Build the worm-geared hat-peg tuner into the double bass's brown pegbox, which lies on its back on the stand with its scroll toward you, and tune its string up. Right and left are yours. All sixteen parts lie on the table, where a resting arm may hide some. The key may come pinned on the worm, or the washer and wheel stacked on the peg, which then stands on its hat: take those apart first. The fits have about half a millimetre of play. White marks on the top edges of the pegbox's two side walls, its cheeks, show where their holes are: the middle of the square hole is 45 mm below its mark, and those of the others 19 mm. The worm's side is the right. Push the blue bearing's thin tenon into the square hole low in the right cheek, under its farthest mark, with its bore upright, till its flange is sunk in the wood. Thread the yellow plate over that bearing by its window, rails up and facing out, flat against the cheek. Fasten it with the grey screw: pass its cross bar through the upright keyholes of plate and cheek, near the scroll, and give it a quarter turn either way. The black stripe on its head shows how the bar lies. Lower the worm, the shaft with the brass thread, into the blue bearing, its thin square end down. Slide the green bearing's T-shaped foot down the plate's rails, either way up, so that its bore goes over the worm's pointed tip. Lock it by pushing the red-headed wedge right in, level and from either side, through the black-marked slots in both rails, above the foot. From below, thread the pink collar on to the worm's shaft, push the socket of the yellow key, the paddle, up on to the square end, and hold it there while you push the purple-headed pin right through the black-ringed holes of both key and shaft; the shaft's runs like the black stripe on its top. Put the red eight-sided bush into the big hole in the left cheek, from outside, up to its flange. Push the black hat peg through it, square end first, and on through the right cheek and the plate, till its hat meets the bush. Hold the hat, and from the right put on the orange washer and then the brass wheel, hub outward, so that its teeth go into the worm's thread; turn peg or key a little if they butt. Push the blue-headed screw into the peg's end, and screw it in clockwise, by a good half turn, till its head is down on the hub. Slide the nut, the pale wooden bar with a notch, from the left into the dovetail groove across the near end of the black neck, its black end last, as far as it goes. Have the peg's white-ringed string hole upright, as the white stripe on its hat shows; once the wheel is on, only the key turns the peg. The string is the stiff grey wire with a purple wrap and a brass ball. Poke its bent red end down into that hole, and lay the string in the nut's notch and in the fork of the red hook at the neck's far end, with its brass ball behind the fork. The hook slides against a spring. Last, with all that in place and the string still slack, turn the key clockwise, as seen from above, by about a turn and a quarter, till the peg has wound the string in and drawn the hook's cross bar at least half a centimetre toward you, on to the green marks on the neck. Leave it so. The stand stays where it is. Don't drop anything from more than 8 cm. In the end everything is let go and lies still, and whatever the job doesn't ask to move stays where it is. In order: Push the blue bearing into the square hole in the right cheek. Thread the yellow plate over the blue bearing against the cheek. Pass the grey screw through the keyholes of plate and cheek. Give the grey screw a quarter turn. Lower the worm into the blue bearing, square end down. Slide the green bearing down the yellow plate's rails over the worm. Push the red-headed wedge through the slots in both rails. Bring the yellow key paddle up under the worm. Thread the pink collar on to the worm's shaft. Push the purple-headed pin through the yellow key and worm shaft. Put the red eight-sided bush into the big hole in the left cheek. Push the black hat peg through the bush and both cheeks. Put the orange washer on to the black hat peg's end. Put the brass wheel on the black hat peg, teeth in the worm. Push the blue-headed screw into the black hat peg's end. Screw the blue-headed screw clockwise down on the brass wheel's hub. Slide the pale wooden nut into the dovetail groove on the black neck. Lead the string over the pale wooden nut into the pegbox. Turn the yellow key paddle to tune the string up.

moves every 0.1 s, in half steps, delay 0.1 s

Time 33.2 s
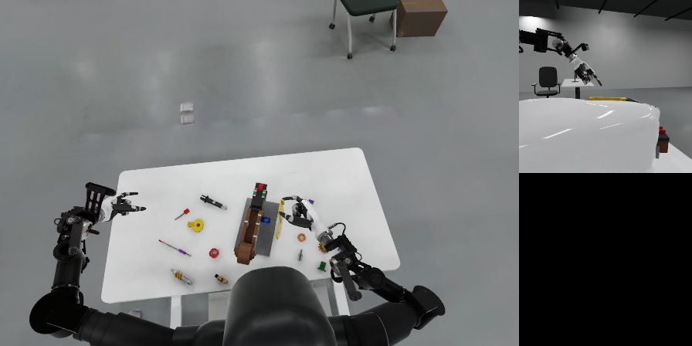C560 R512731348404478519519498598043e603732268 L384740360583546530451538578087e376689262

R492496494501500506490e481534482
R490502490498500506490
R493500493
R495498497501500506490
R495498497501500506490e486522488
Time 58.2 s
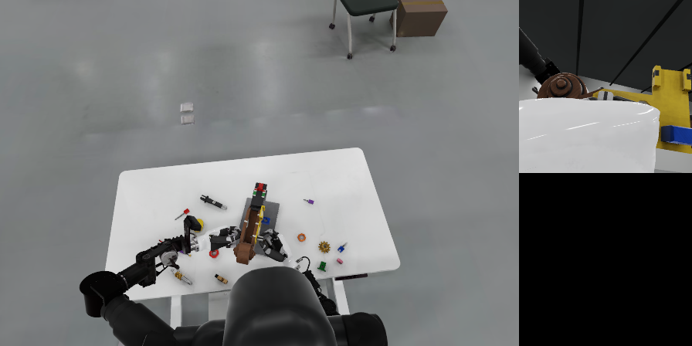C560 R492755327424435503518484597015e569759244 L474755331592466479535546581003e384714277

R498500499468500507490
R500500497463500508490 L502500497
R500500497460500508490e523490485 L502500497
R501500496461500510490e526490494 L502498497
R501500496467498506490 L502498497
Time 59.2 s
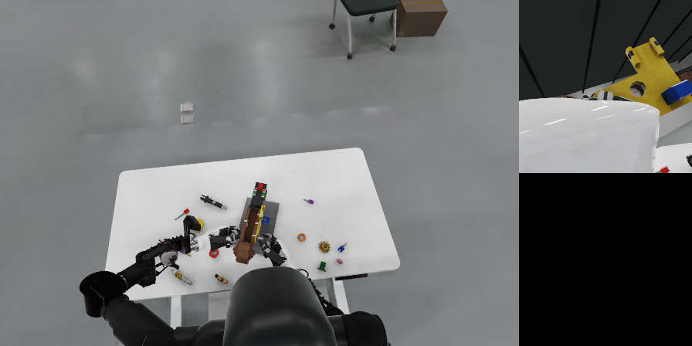C560 R492754328433438540517540590015e574756237 L474755331592466480535546582003e384714277

hold
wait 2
R498500499500498500521
R498500499500498500521
R498500499500500500513
hold
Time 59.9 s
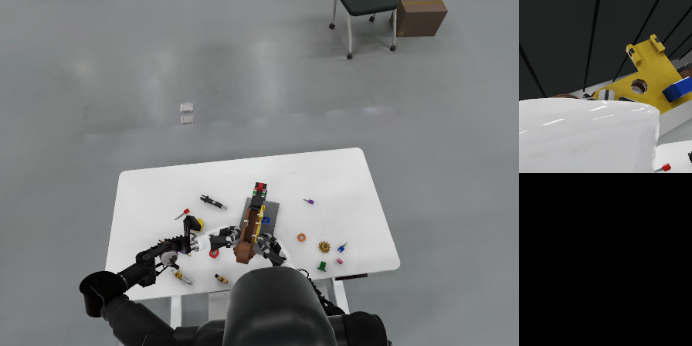C560 R492755327432438540516541590027e575756238 L474755331592466480535546582003e384714277

hold
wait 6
R516490502510500497500
R532480503520500497500
R539480503523500495500
R539484503522500493500
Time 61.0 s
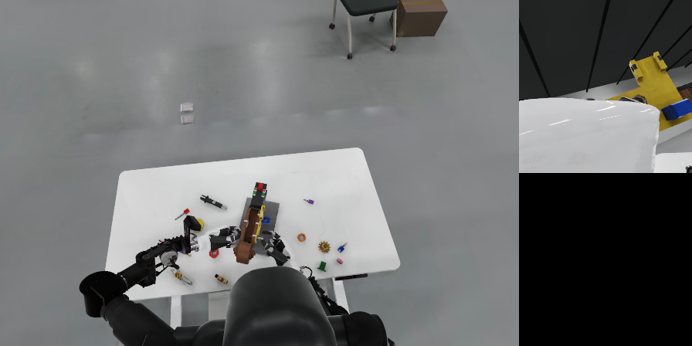C560 R495751328432436536517533593028e577755238 L474755331592466480535546582003e384714277

R543484501507486497500
R550484499492472504500e584454527
R544482497486460500496e597440544
R538486498481452492500
R527488497478452479500
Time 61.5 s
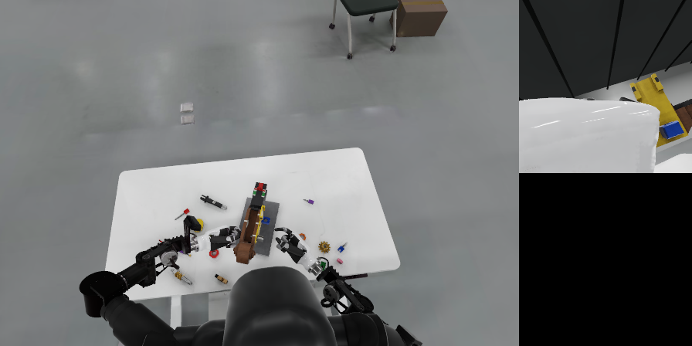C560 R507746329428434522496535594028e594745244 L474755331592466480535546582003e384714277

R520496497476454468500
R505498496476462461500
R496502502476472454500
R480502501477486452500
R470504501482496453500e501448596
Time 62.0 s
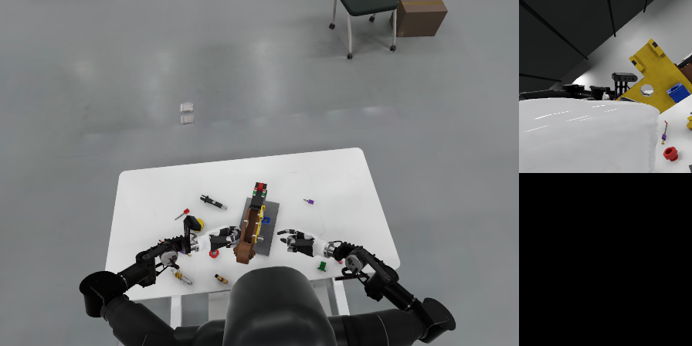C560 R509748328407465510484563576028e606729263 L474755331592466480535546582003e384714277

R457504499485504462500e486460600
R454500509491512467500
R444502502493510478500
R444504500495498494500
R463498501500506493500
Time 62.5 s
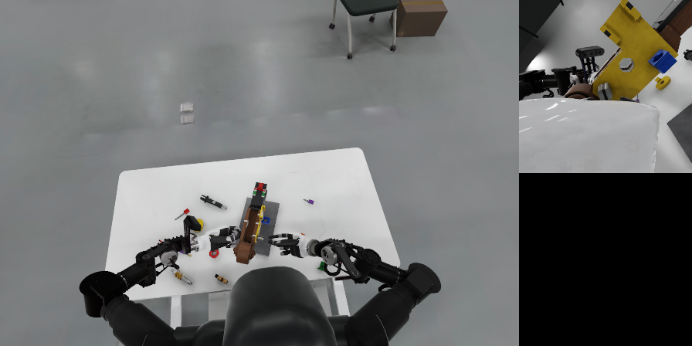C560 R499754327402496519509576564028e601721285 L474755331592466480535546582003e384714277

R476494503502508494500e470296599
R477498501501510491500e466288601
R500478544515518489500e463316579
R511474561518520488500e467372547
R500468544515508496500e481438521
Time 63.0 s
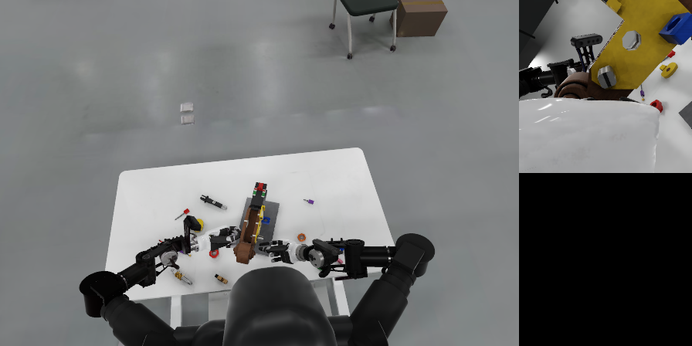C560 R492757324402499521512579560028e595703299 L474755331592466480535546582003e384714277

R495482514507498500500
hold
hold
hold
hold
R500500500500500500473
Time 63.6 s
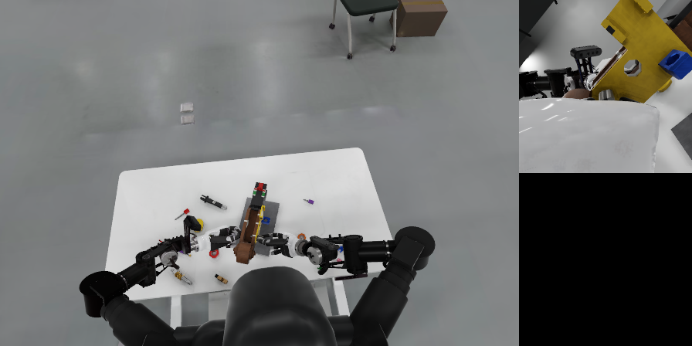C560 R492754328402499522513576564028e593696301 L474755331592466480535546582003e384714277

R500500500500500500473
R500500500500500500486
R500500500500500500486
R500500500500500500486
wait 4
R500500500490500503490
R500500500482500505490
R500500500474500506490
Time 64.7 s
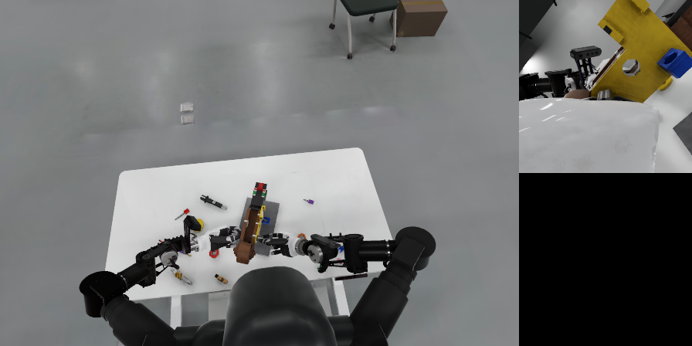C560 R492754328402498522512579561017e593695301 L474755331592466480535546582003e384714277

R500500500467500506490e493470503
R502500501460500508490e489468505
R500496503460500508490
R499498502460500508490
R499500502459500510490
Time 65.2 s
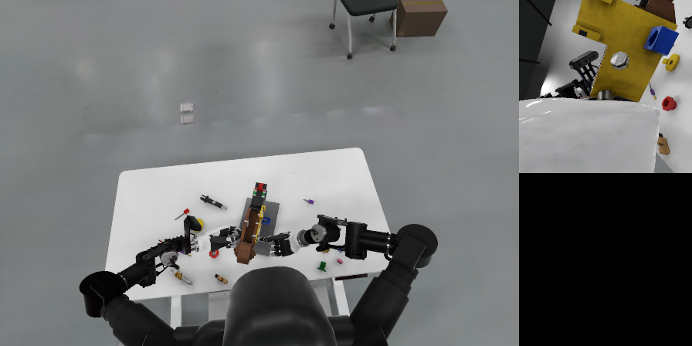C560 R492754328403499523506595530017e592691301 L474754331592466479536546581003e384714277

R499500502461500510490
R499500502465500507490e481496513
R497500500470500508490e480492515
R499498502475500504490
R499500502480500503490
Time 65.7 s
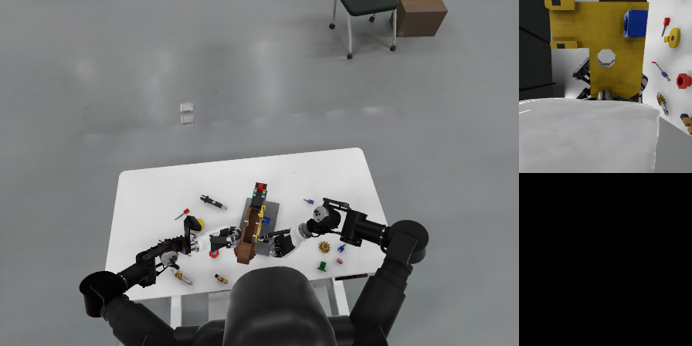C560 R493754328403499524498600497017e587690304 L474754331592466479536546581003e384714277

R497498500486498502490
R494494501496494499490e448446512
R494494501500492497490e475476504
R496496499498494499490
R497498498
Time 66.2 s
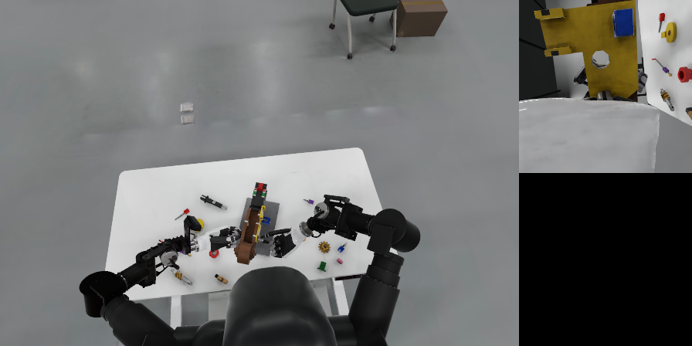C560 R493754328403499525497599490017e577678307 L474754331592466479536546581003e384714277

R496496499e507508500
R496498499e507508500
R498498499
hold
hold
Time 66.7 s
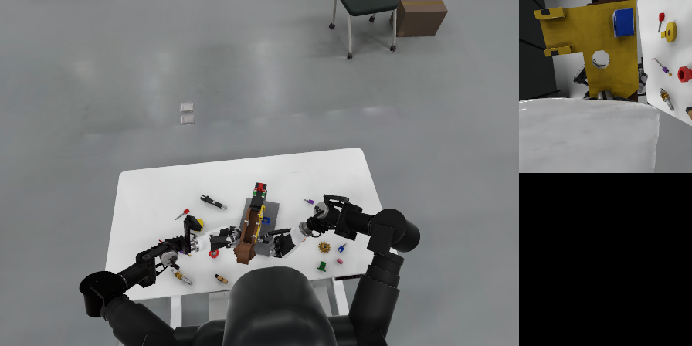C560 R493754328403500525497599489017e577678307 L474755331592466479535546581003e384714277

R498498499500500500520
R498498499500500500520
R498498499500500500513
R504506501
R504504501
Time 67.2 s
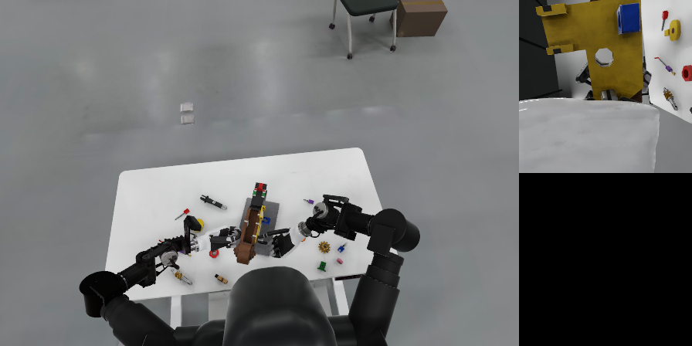C560 R492753328403498525496599489029e577678307 L474755331592466479535546581003e383713277

R503504502
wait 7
R516502499502500501500 L469504503503500502500
R531502497504502501500 L437508507508502506500
R536502498 L426524497523504523500
R536500501503504502500 L433538480534508539500
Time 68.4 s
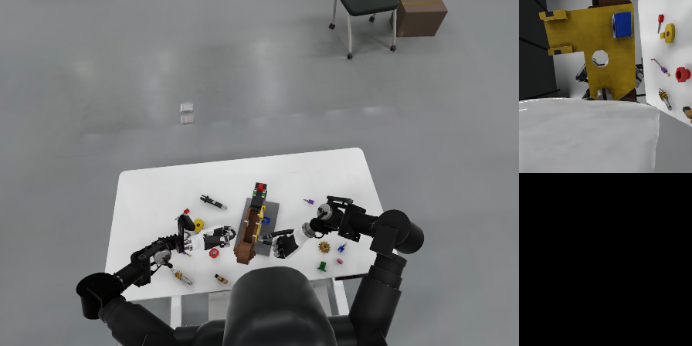C560 R496755328403499525497600491029e579678306 L467756331593472475535543583003e382712275

R541502512510510502500 L436540469539510545507
R547506523515516503500 L437540468541512549507
R548506529517518504500 L435540467541512549508
R548508529518518503500 L437540465543512547506
R550504530518518503500 L438542463543512547508
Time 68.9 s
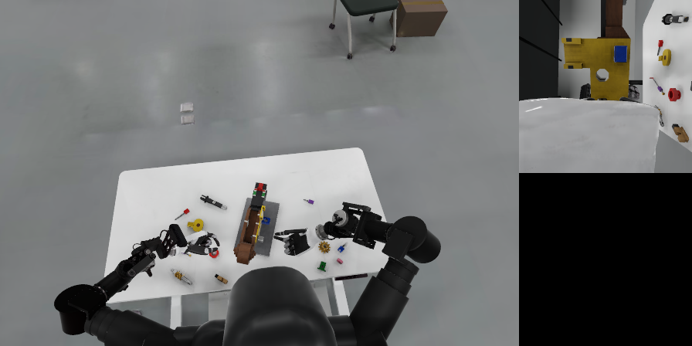C560 R507756333406494535495600504029e588678300 L451768323590525464530524592008e377703265

R552498534519518501500 L439544462541514549507
R552496537519518501500 L442544461540514548509
R551494536520518502500 L440546460540512548507
R547490533522518501500 L438548459540512548509
R544484531520518499500 L440548457539512549508
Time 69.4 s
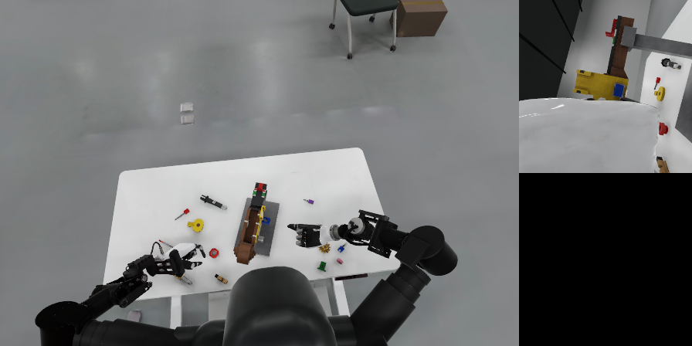C560 R520756342413486547497597523029e595678294 L435781314562574475537500593019e374696255

R540480530520516499500 L441546458537510548509
R540478530520516499500 L444544458537510545507
R530472524518514498500 L452542461531510539505
R519466518518514498500 L458540463527508534500
R513462516518512498500 L466534469524506529500
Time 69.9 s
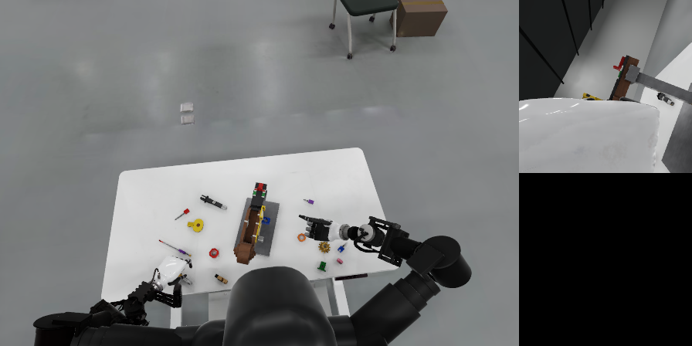C560 R530752349420479556504592540029e600677287 L420792306523597502550486585027e373695250

R514464515516512499500 L470532469517506524500
R509476509510506500500 L484520481508504513500
R502490501 L495510489
R500496500
R497496500
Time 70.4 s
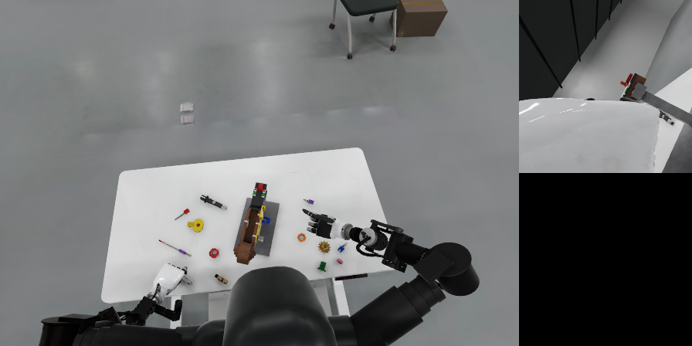C560 R532747351423475558507588547029e603676283 L415796302509599512556484582027e373699250

R497496500
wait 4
L502516501
L500530503
L502534501
L504534501
L504526501e502530487
L502520501e502524480
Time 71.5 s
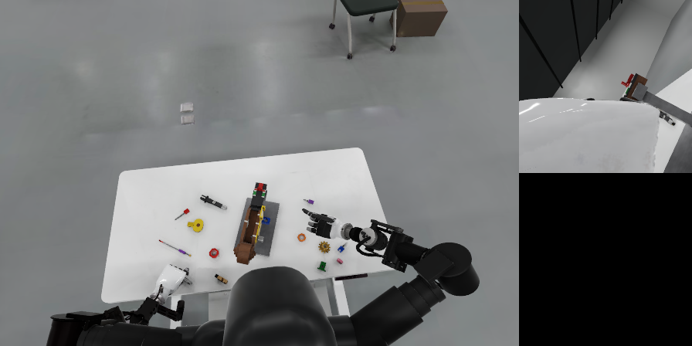C560 R532746351423475558507588547029e603676283 L415803303509599513555484582027e374705252

L500514493
L502506494
L503502500500500500470
L503500500500500500470
L500500500500500500490
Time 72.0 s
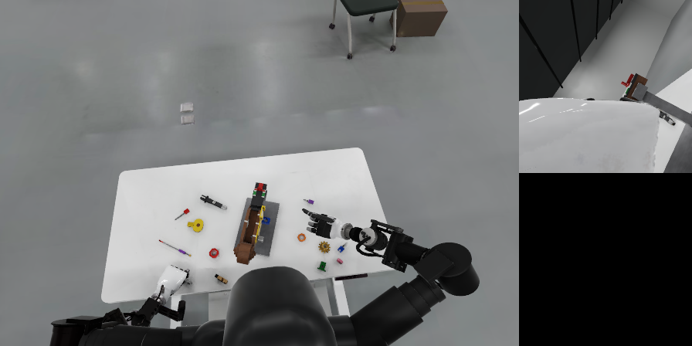C560 R532746351423475558507588547029e603676283 L416805303509599513555484582013e374708249

L500500500500500500490
L500500500500500500490
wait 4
R488490496503498500500 L503468507500502500490
R473480493506494499500 L505434511503504500490
R466474493508490499500 L519404521511510498490
R464474492508490499500 L533392523515518496490
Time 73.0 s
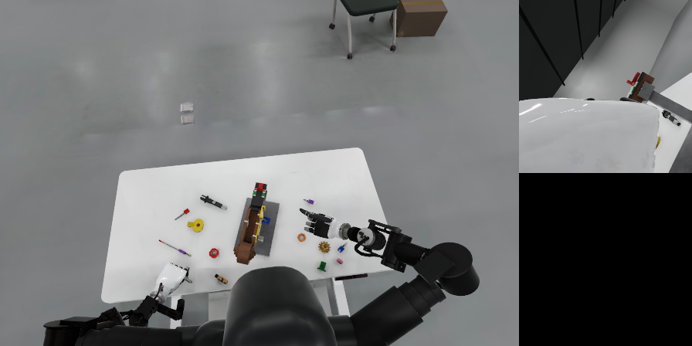C560 R529744350422474556506587549029e602675283 L417799303510599513556484581013e373703248

R458472490508490499500 L549384527522526493490
R453468487511488498500 L556384532526528494490
R450464487511486498500 L565386533527532497490
R449464486511486498500 L568388536528534498490
R448464488512486496500 L571392538532538500490
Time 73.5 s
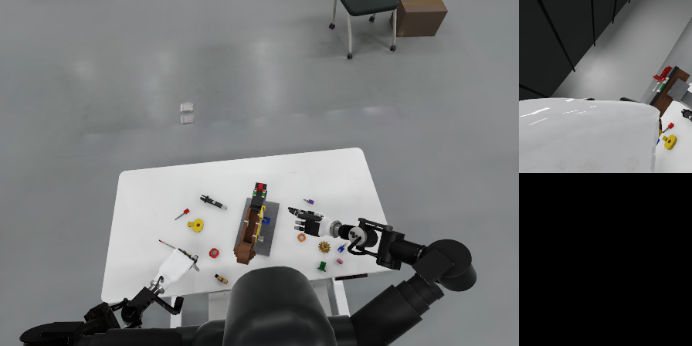C560 R517735347416470544501582558029e600673285 L432768311521594529573466559013e374688244

R446464486512484496500 L574394537532538500490
R450466487511486498500 L580396539532540503490
R455470488510488497500 L583398542534542507490
R459472488510488497496 L589402543535544510490
R459472488508488499500 L592404543538546512490
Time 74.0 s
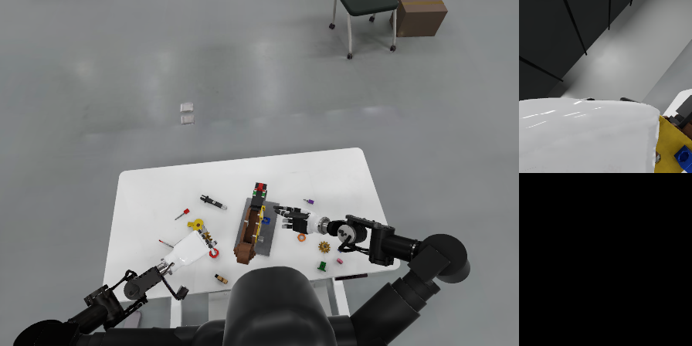C560 R505726344411468531495576565029e596669288 L452743321530585544589458518013e374687247

R463476491508490499500 L593414541537544514490
R467480491508492499500 L592426540536542515490e510554590
R470482494507494497500 L585442536533538516490e520548593
R473484493504492498500 L576458531528532515490
R476484493506492499500e493500507 L563478525524526515490
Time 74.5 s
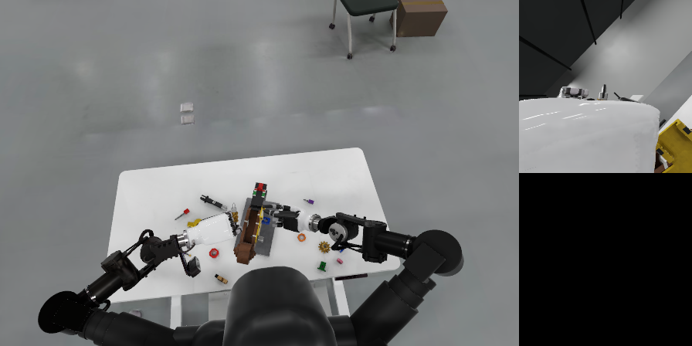C560 R496721342408467523491571570029e592667290 L471727330536576555593472477013e376697263

R478484497506494499500 L554490521521522512490
R491498499 L530498509510512507490
L512496501
hold
hold
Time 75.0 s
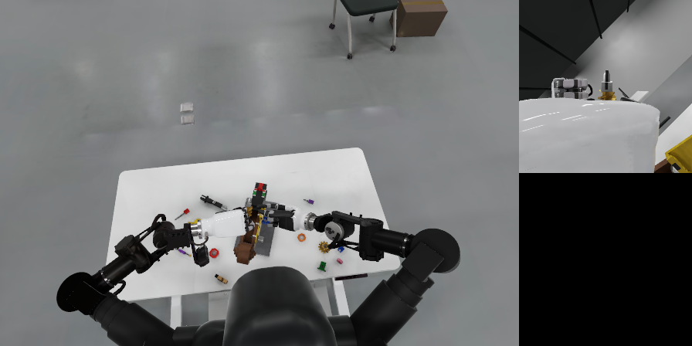C560 R492717341407466517488569571029e590666291 L481724335538571559591484461013e381700276

hold
R487494505
R471486509501500498500
R465484507
R467488506
R473492503
R479494502
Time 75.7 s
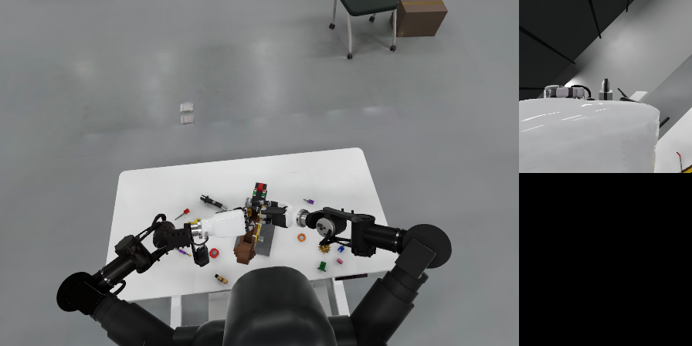C560 R486715343407467518489569571029e586664294 L481724335538571559591484461013e381700276

R489496502
R496498502
R499498502501500498472
R500498500500500500472
R500498500500500500488
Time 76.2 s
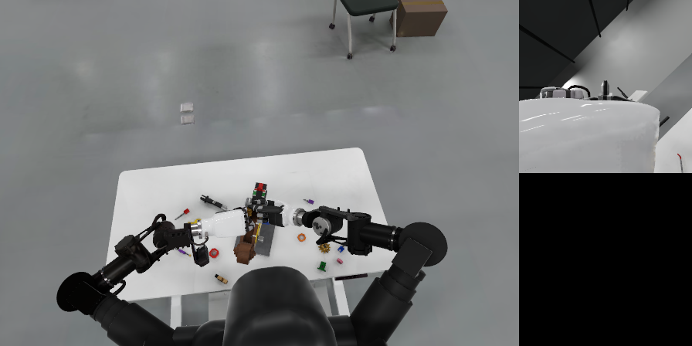C560 R484714343407468517489569572015e584664295 L481724335538571559591484461013e381700276

R500500500500500500488
R500500500500500500488
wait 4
L500500500500500500519
L500500500500500500519
L500500500500500500511
hold
hold
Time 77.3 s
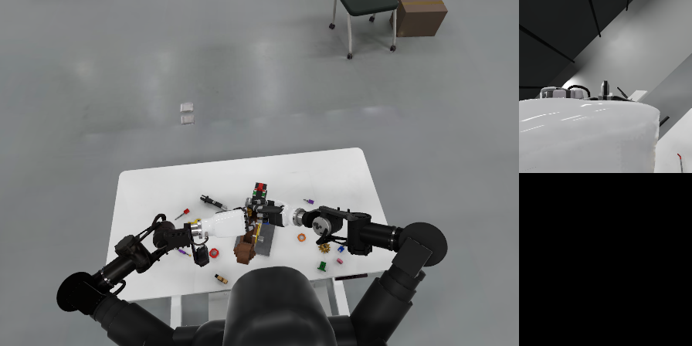C560 R484714343407468517489569572015e584664295 L481724335538571559591484461024e381700275

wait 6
L494486488
L486472475
L478466472
L477466474
L486480485
L494494498e497484490
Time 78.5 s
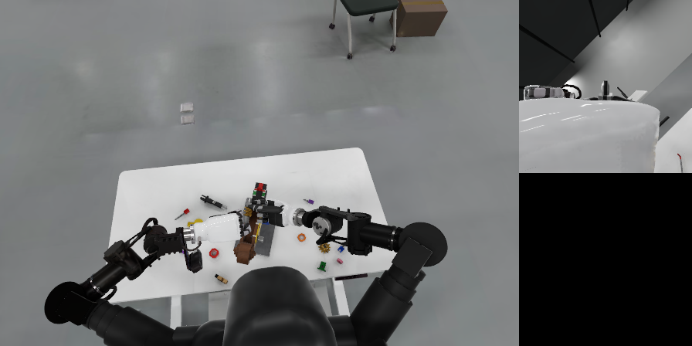C560 R484714343407468517489569572015e584664295 L478717329538571559590484461024e378696270

Le500488497
L498496503
L498496503
L499496502
L499498502
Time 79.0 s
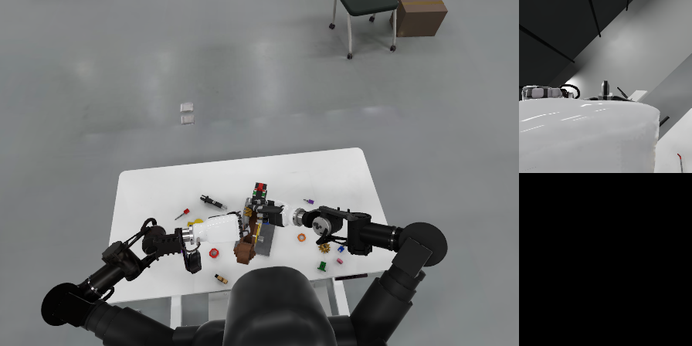C560 R484714343407468517489569572015e584664295 L477717328538571559590485460024e378694269

hold
hold
L475490497494488498500
L450480494487476498500
L426472494482466497500
L411466494480460498500
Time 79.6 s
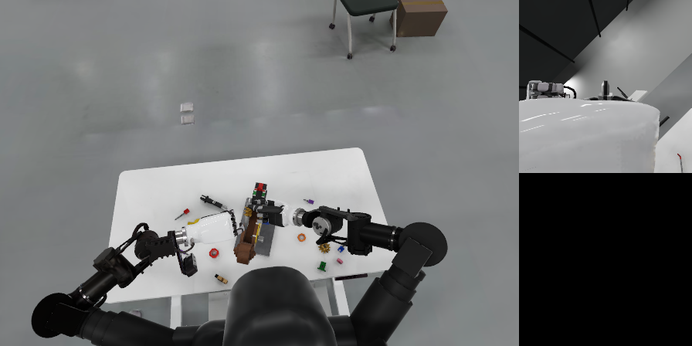C560 R484714343407468517489569572015e584664295 L472715328534574558593481469024e376692264

L400462493477456498500
L395460489477454498500
L399462490478456499500
L406464490478460499500
L420466492481464499500
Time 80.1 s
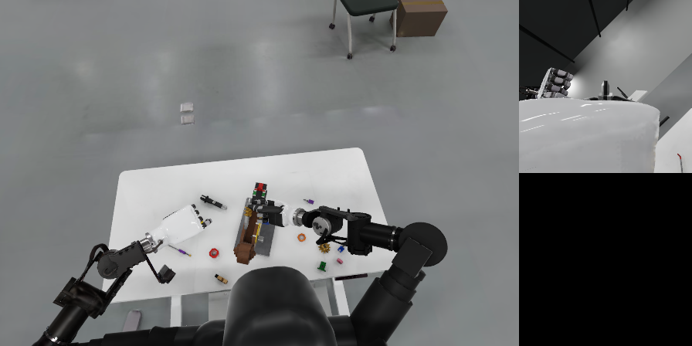C560 R484714343407468517489569572015e584664295 L446705325515586548596475516024e376682238

L429468494486468500500
L462482495493484500500
L490492498
hold
hold
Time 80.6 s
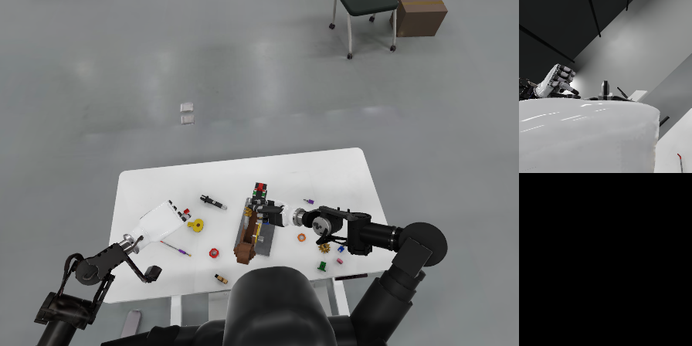C560 R484714343407468517489569572015e584664295 L435700324507590542591477534024e378680230

hold
R526494501501484496490
R552488502500468490490
R571486518504462491490
R571490518507452493490
R569510520518452498490
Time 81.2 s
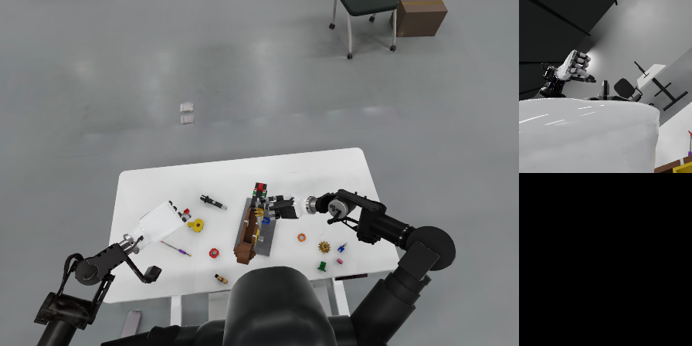C560 R493712342404473490474569568015e588665293 L435700324507590542591477534024e378680230

R565524519533456506490
R548540515541478514490
R534548514550500523490
R518546503547522521490
R508546503542540517490
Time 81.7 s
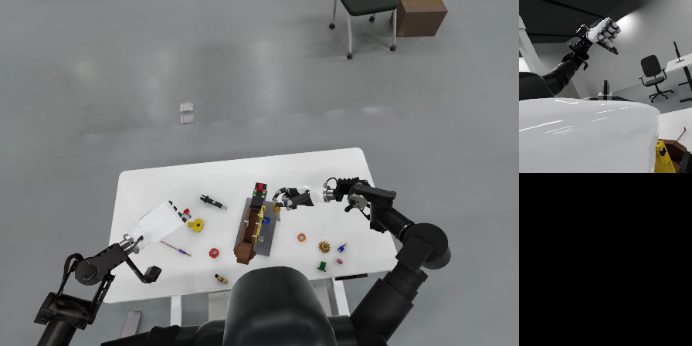C560 R505719346411478460455536582015e592676296 L435700324507590542591477534024e378680230

R495540497535546513490
R489542495530548506490
R478544489522542501490
R471544489516538499490
R462540488512532496490
